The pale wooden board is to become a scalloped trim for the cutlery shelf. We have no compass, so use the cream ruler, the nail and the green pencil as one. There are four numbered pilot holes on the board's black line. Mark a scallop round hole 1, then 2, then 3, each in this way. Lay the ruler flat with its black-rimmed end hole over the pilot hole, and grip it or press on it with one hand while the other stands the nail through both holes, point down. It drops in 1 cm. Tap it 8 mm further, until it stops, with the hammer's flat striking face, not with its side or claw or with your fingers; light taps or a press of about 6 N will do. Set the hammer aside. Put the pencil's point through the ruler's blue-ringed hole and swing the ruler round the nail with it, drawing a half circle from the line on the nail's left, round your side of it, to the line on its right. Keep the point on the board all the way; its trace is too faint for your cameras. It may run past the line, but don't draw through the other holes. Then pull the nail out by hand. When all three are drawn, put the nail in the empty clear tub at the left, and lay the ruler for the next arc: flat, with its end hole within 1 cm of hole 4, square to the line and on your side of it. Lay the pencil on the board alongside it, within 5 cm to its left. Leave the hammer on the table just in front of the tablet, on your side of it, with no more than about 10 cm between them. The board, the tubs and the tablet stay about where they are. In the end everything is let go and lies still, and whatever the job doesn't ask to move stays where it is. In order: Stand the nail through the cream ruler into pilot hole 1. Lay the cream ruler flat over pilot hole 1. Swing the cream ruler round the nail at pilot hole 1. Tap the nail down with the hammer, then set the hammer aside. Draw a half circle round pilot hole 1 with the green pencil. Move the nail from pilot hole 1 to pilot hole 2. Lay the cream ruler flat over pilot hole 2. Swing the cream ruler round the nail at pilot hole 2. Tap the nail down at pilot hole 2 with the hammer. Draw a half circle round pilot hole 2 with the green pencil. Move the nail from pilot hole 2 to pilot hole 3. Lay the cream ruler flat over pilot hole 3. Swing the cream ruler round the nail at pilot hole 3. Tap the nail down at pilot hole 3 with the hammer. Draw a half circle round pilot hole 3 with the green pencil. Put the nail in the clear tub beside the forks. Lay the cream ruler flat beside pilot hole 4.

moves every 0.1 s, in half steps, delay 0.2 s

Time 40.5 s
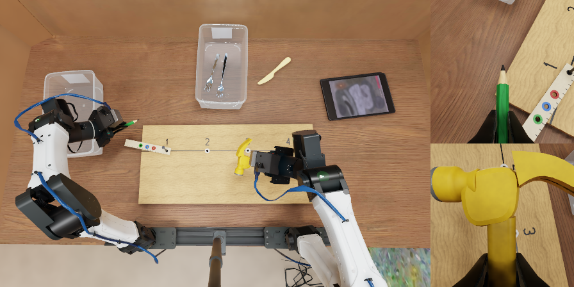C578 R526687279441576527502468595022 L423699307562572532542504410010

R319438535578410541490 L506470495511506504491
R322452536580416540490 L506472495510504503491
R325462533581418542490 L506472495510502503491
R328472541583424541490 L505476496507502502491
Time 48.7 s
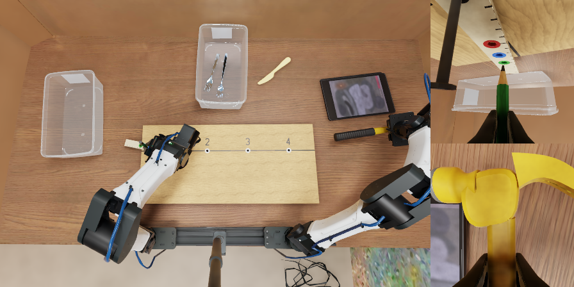C578 R653714309529592527516523404022 L437709292428562531459499409010

R501534482492510506490
R501528484494508505490
R500516487495506504490
R498504491
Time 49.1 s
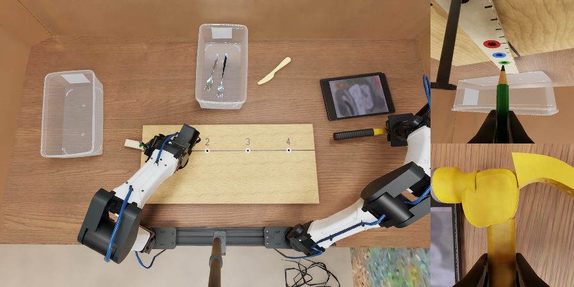C578 R653716308529593524512522403022 L437709292428562531459499409010

R498502494
hold
hold
hold
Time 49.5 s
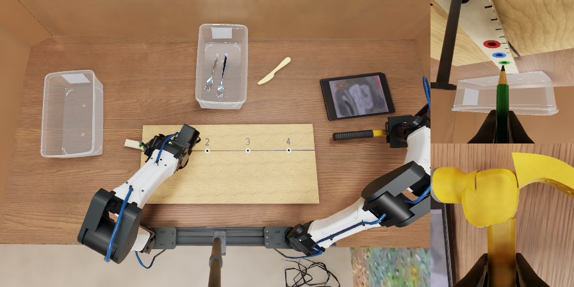C578 R654718307528593522509521403022 L437709292428562531459499409010

R494518502498498501490 L496504505499500496491
R492534503495496504490 L492510509497498490491
R492552503494498505490 L487514510494498489491
R492566503493498508490 L485514506492498489491
R492556503494498505490 L488512504493500490491
R492544503495498504490 L490510503494500492491
